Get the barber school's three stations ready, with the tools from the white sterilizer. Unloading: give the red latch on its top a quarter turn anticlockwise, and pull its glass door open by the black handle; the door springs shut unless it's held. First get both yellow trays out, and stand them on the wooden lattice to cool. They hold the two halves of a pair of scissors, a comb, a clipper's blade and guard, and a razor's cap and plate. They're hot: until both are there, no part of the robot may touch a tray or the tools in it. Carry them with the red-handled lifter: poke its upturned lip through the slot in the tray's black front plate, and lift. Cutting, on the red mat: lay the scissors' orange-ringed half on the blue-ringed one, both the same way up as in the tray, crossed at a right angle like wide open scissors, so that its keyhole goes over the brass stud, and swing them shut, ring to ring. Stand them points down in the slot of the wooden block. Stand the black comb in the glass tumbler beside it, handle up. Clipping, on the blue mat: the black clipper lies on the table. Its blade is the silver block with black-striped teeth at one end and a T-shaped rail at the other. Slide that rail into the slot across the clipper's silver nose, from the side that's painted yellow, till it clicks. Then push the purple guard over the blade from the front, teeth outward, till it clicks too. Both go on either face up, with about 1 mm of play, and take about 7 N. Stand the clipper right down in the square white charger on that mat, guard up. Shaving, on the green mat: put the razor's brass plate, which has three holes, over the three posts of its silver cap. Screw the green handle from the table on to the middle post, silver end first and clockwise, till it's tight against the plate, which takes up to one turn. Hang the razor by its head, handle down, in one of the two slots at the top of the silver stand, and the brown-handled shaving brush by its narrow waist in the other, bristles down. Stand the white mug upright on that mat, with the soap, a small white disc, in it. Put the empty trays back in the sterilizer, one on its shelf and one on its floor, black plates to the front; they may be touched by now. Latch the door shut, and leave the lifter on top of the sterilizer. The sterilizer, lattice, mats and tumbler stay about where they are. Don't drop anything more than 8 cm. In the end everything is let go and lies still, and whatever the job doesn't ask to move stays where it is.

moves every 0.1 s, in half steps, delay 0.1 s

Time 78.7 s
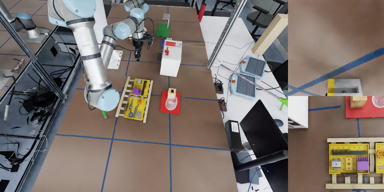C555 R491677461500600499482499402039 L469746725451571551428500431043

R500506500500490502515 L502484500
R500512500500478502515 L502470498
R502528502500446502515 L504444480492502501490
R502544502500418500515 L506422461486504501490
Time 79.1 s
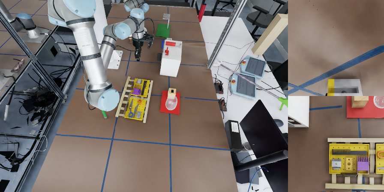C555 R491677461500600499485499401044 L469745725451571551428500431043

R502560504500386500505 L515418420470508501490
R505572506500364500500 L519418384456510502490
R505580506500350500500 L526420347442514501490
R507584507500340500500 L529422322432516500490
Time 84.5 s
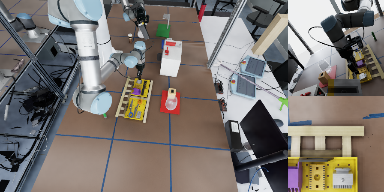C555 R493733465500600501518499598054 L500670548512535407414550508043

R492576501
R494558501
R496542500
R496530500
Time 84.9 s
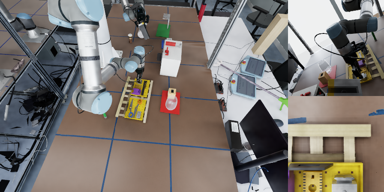C555 R492741464500600500518500598054 L500670548512535407414550508043

R498520502
R498514502
R498508502
R498506502
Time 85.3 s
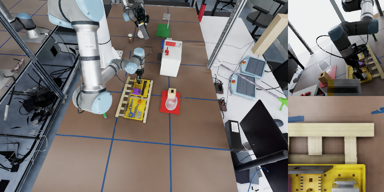C555 R492744464500600500518500598054 L500670548512535407414550508043

hold
hold
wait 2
R500500502500500500460
R500500500500500500460
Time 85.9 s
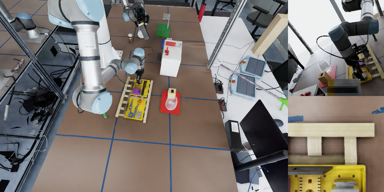C555 R492745465500600500518500598054 L500670548512536407414550508043

R500500500500500500460
hold
R500500500500500500460
R500500500500500500460
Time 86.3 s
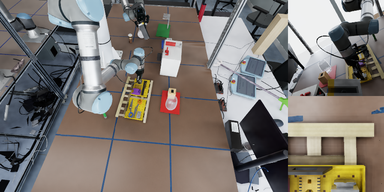C555 R492745465500600501518499598042 L500670548512536407414550508043

R500500500500500500460
R500486500500500500460
R500470500
R495432511502496498490
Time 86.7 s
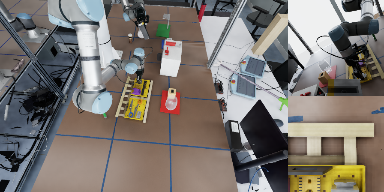C555 R492744465500600501518499598042 L500670548512536407414550508043

R490398519506490497490
R478366544511478493490
R468342565519466490490
R458328582525456486490
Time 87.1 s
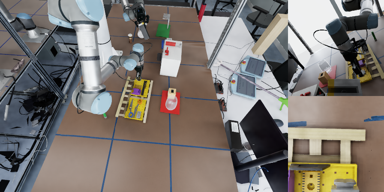C555 R490732468502600504512496599042 L500670548512536407414550508043

R453318595527450483490
R449314601528444481490
R450312607530442479490
R452312611532440477490
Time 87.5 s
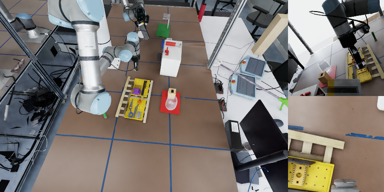C555 R485713478506599514494486599042 L500670548512536407414550508043

R455312615532438475490
R461314620533434469490
R468314626535432465490
R478318633536426456490
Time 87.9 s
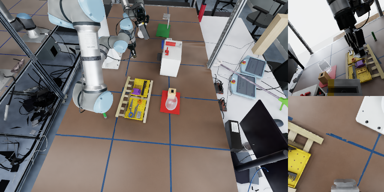C555 R480691492510595529467475591042 L500670548512536407414550508043

R487322638539424450490
R502328646541420442490
R510332652542418434490
R527344658543416422490
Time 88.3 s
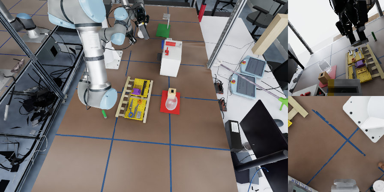C555 R479668511517585551432473568042 L500670548512536407414550508043

R539354661542416414490
R563382661541420404490
R581406659541424398490
R604440647538432394490
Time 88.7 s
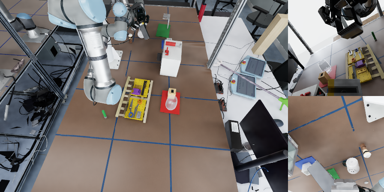C555 R483653528522569569409489540042 L500670548512536407414550508043

R621470637538438392490
R620492617533448402490
R614508598528458411490
R581516575522468432490
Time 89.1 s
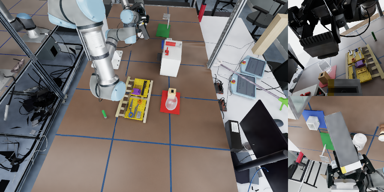C555 R497648546526546585405526515042 L500670548512536407414550508043

R553522555517478446490
R524522536511486465490
R504520522508492479490
R493514513503496488490
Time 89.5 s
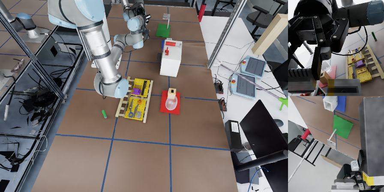C555 R504651553526533591412547508042 L500670548512535407414550508043

R491510507501498494490
R492506505
R494504501
R498504500
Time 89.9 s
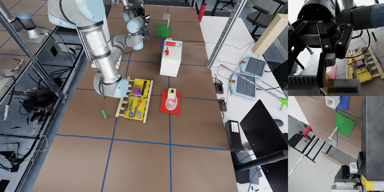C555 R503652555526531591414550508042 L500670548512535407414550508043

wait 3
R496502500
R492502499
R484504500
R478504500500498500490
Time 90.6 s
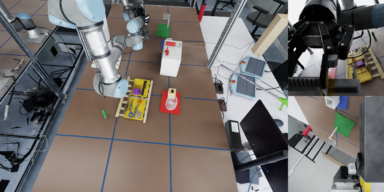C555 R503653555526531591414551508042 L500670548512535407414550508043

R476504500
R476508502
R476508502
R476510502
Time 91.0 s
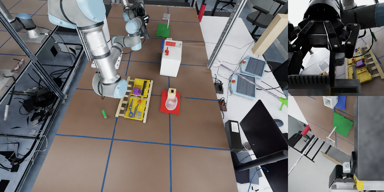C555 R501653555526531592414551507042 L500670548512536407414550508043

R470514503
R466518503 L504498500
R462520504 L506496499
R458524504 L508496499
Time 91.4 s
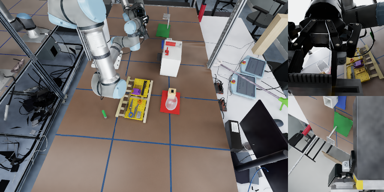C555 R499654555527530592415552508043 L499671548511536407413549509043

R456526506 L510494499
R452530507 L510494499
R448532507 L510492499
R446534507 L510492499
R444534507 L510492499
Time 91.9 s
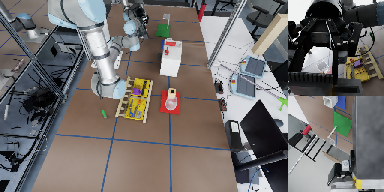C555 R499654555527530592415552509043 L499671548511536407413549509043

R442534507 L512492499
R445534509496496504490 L512490499
R447534509 L512490499
R444536507 L512492499
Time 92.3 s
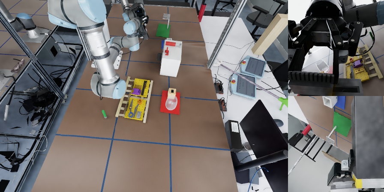C555 R498654555527530591415552508043 L498672548511536408413549509043

R447534509 L514492499
R456534506496496502460 L514490499
R460534506496498502460 L512488499
R460536506498498502460 L512488499
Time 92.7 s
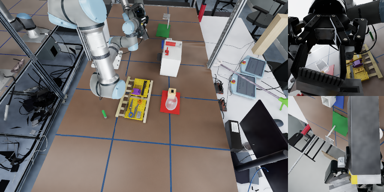C555 R496654555527530592415551508046 L498672548511537408413549509043

R460536506 L512488499
R462534506 L512488499
R470538505496498504460 L510484499
R472540505494498505461 L510484497
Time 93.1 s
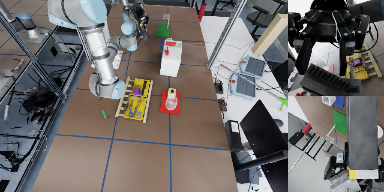C555 R495653555527529592415552509036 L499672548511537408413549509043

R473542507494496505464 L510484497
R469546507496498502468 L510484497
R467552507496498502473 L508484497
R471554507496498502477 L506484497
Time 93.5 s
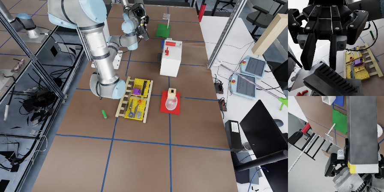C555 R494651555526529592415551508021 L499673548512537408413549509043

R480554502494500503481 L506482497
R488554499494500503485 L504480496
R500500500500500500492 L500484496
R500500500500500500500 L500496498
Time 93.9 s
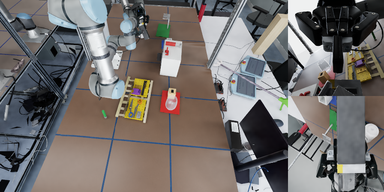C555 R491653556525530592414551507000 L500671548512536407414550508043

R502496500
R502496500
R502496500
R500494500
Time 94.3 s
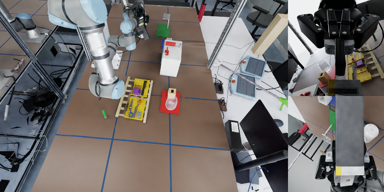C555 R492653556525530592414551507000 L500671548512536407414550508043

R500496500
hold
hold
hold
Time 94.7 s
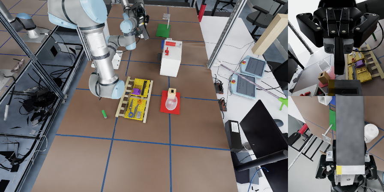C555 R492653556525531592414550507000 L500671548512536407414550508043

hold
R497492488500500500540
R494486476500500500540
R490474457500500500540 L502506498500500502490
R486468441500500500540 L504514498499498506490
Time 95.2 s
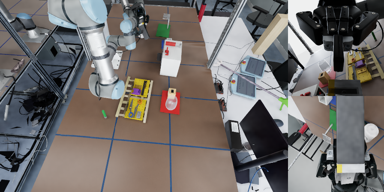C555 R491652555525531592414551507005 L500670548512535407414550508043

R485462429496500502540 L506528495497496512490
R482460421494502503539 L507542493498494518490
R489472427483504508525 L509552491496492522490
R496484436473506513524 L509558491496492524490
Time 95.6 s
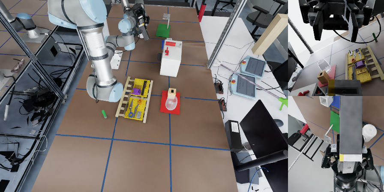C555 R490647547525532591414550507044 L501673547512535407412546506043

R506504457463508518517 L509560491494490527490
R514520475458510520505 L509560491494490527490
R519536492454512522500 L509560491494490527490
R523544506454512522500 L509562491494490527490
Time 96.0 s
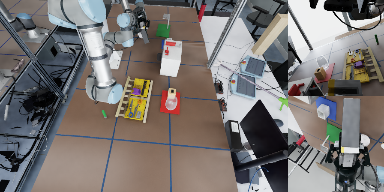C555 R490647542526545585411545503064 L502679546512534407407537501043

R526554516452512523500 L509562489494490527490
R526560524452512523500 L509562489494490527490
R527564530452512523500 L509560491494490527490
R529570535452512523500 L507558491494492525490
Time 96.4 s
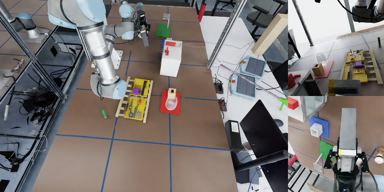C555 R493653543524563573407537499064 L503686545512533406404526497043

R528572540452512523500 L507548493496492522490
R528574542452512523500 L505540493498494518490
R526568538458510520500 L504532496497496514490
R523560534462508518500 L502526496499496510490
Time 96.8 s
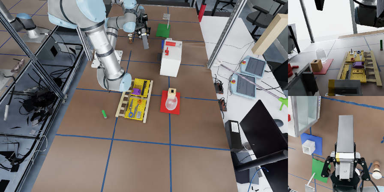C555 R497663548520580556404526497064 L504692544512532406402516493043

R519548528471506515500 L502518498499498506490
R514538523477506510500 L500514498
R510528517485504507500 L500510500
R507520511488504505500 L500506500
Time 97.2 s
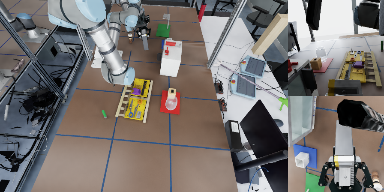C555 R499668551517587547402521497064 L504694543512532406401514492043

R503514508492502503500 L500506500
R500510504 L500504500
R500506502 L500504500
R500504502
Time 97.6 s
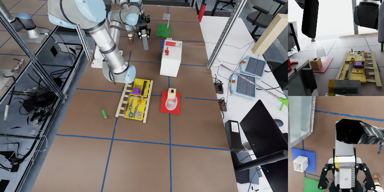C555 R499669552517589543402519498064 L504694543512532406401514492043

hold
L498504502
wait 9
R502514504
R505528506
R507546513
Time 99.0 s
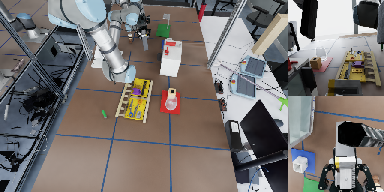C555 R499670553516589543402519497064 L504695543512532406401513492043

R509562515500502498500
R510562519
R510560519
R508548517
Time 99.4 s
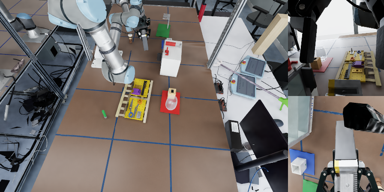C555 R501677555517589542402520498064 L504695543512532406401513492043

R507540513
R505530512
R505524510
R503520508
